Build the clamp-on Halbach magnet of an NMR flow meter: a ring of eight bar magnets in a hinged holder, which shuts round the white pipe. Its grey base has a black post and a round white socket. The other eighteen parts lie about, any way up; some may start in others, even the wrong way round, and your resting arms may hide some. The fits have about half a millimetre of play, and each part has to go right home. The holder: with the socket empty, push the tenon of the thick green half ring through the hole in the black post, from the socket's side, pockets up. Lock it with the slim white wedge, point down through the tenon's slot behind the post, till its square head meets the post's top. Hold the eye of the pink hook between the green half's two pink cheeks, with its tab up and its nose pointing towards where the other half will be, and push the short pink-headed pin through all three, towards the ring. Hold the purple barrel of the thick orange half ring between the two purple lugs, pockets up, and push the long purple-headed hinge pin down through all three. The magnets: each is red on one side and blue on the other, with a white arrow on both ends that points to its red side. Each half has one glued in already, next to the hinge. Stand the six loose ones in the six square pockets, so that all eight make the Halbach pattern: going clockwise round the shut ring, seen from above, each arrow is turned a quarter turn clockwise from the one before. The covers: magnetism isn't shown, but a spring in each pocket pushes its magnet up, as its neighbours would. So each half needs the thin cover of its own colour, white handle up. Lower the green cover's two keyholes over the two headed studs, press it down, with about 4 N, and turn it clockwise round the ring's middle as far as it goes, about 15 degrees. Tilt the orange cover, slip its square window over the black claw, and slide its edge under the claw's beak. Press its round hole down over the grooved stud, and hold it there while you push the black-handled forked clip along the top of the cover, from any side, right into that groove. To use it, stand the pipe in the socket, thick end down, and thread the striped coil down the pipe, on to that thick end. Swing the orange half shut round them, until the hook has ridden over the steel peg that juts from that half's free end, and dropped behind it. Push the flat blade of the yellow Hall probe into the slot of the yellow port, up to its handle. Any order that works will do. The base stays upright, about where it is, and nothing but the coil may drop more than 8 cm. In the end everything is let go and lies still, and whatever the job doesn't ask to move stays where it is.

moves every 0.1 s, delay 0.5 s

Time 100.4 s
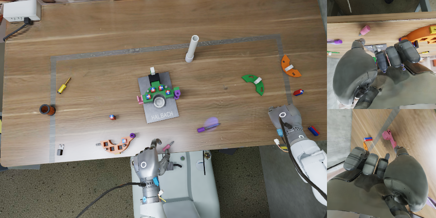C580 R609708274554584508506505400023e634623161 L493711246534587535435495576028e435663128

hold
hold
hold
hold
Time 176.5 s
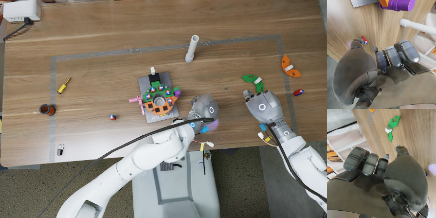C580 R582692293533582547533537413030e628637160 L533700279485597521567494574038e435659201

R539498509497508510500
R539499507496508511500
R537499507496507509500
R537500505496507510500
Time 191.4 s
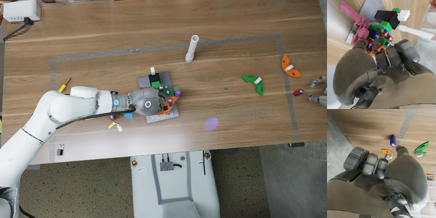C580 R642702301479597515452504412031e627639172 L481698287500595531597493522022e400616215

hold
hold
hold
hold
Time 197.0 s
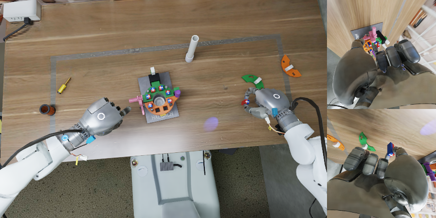C580 R571698289480598507477503403014e623645165 L457682276515595527551470581031e382610170

R473496494500496500490 L491510499496493498500
R468496493500495499490 L489511501495490497500e503520488
R460493492500494500490 L487515501494489497500e505527484
R472495494499496500490 L492509500496492497500
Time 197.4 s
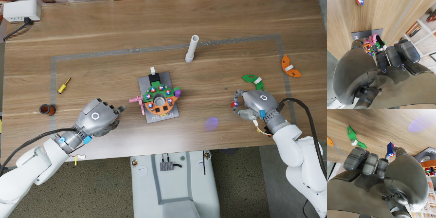C580 R559697287480598505482502402014e622646168 L453685276516596523539473588031e382611166

R473496494499496500490e498501514 L491508502497492497500
R468495494500495500490 L489511502495490497500e507525487
R461494491500494500490 L489515500494489496500e510532484
R472496493500496500490 L493508501497493496500
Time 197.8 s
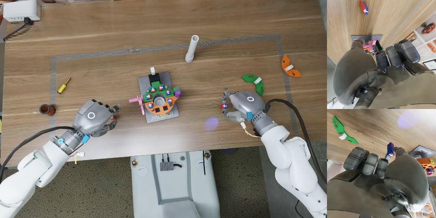C580 R550695285481598504487502401014e621648172 L450689276517597519530477593031e383614163

R472495493499496500490 L491508502497493497500
R468495493499496500490 L488512501495490497500e509520491
R460493492500494500490 L487515500493488496500e510523490
R472496493500496500490 L493510500496492497500
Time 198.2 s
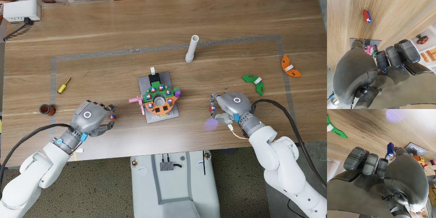C580 R537693282481598502494501400014e619650179 L447693276519597514515483597031e385622159

R472496494500496500490 L492508502497493498500
R468495494499495500490 L490512501495491497500
R460494492499494500490 L489515501494489496500
R474497496500496500490 L493511500496493497500
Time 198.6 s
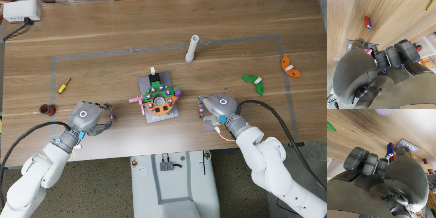C580 R525691280482598501499501400014e614653185 L443697276522597510503489599031e387629156

R473497496499496499490 L498505499498497499500
R469497497499495498490 L500502499
R460493497500494499490
R474497498500496499490
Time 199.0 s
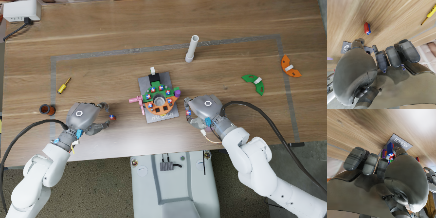C580 R513689278482598500504500400014e608656191 L439701278524597507490495599031e389633154

R477499503499496499490
R477500509499496498490
R476497510500495497490
R481498508501496497490
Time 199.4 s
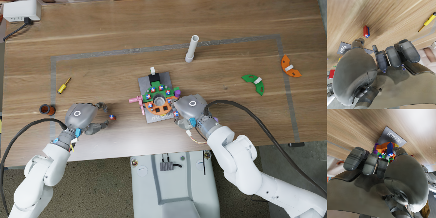C580 R501687277483599498510500401014e600659199 L438702278525597506488496599031e390634154

R485499507501497498490
R490504504e495495512
R494508503e499496508
R496509502
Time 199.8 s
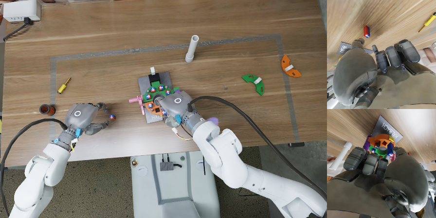C580 R492686280486599496516498401014e593659206 L438702277525597506488497599031e390634154

R496508501499499499490
R496507501
R496506502
R497506502
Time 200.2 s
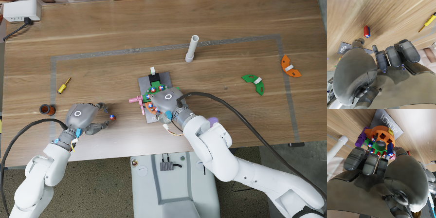C580 R488687282487599497518499402014e590658210 L438702277525597506488497599031e390634154

R497504501
R498502500
hold
hold
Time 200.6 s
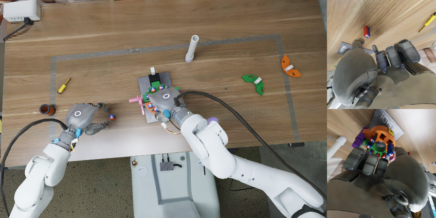C580 R487690283488599496519498402014e589658211 L438702277525597506488497599031e390634154

hold
hold
hold
hold
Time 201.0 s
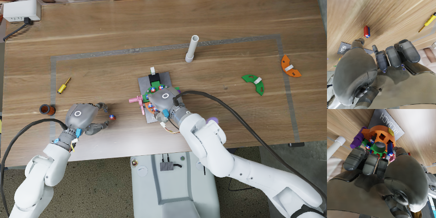C580 R486691283488599496519498402014e589658212 L438702277525597506488497599031e390634154

R503501501498498499490
R506502502496497498490
R507500504497498498490
R505500504
R502502502
R502503501
R501503501
R501503500
R501504499
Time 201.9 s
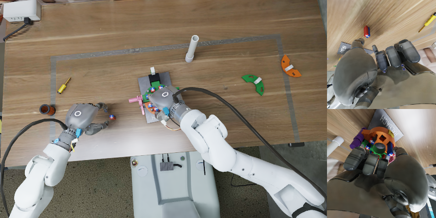C580 R487691283490599491522494403014e589657213 L438702277525597506488497599031e390634154

R499503499
R498502499
R498501499
R499501499
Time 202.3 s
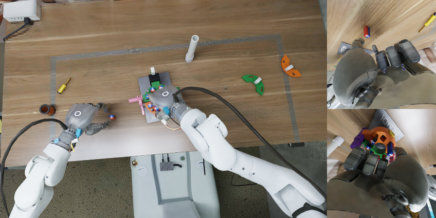C580 R488692283490599491522494403014e589657213 L438702277525597506488497599031e390634154

R501501501
R501501502
R502500503
R501500503
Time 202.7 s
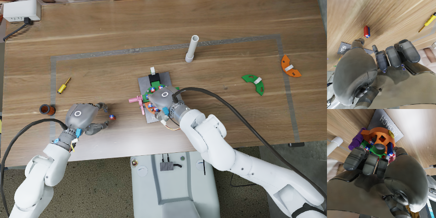C580 R487693283490599491522494403014e589657213 L438702277525597506488497599031e390634154

R501500502
R501501502
R502501501
R502501500
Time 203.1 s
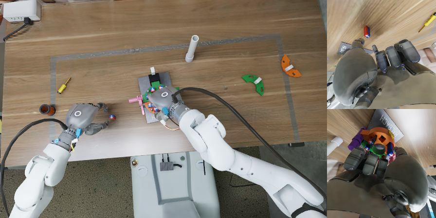C580 R487693283490599491522494403014e589657213 L438702277525597506488497599031e390634154

R502502499
R503502499
R502502499
R502502500
R502502500
R502502500
R502502500
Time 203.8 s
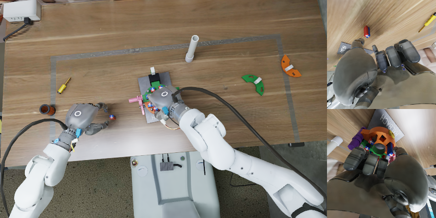C580 R487693283490599491522494403014e589657213 L438702277525597506488497599031e390634154

R501502499
R501502499
hold
R501501499502500503490
R502500499503500506490
R503501498503500506490
R503502498504500506490
R503503498504500506490
R503504497503500506490
R502506499501500503490
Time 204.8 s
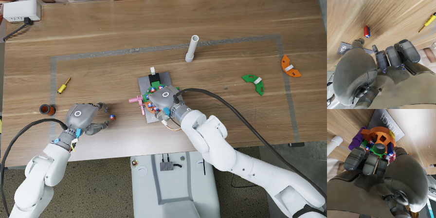C580 R487693283486599494523497403014e591658210 L438702277525597506488497599031e390634154

R501506500
R500506500
R499505500
R499505500
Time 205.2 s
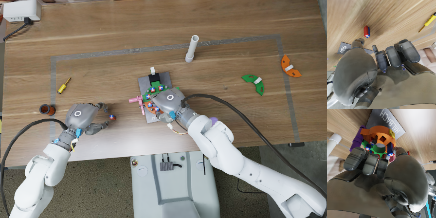C580 R488693283478598499523504403014e595659205 L438702277525597506488497599031e390634154

R499505500
R500505500
R500505500
R500504500
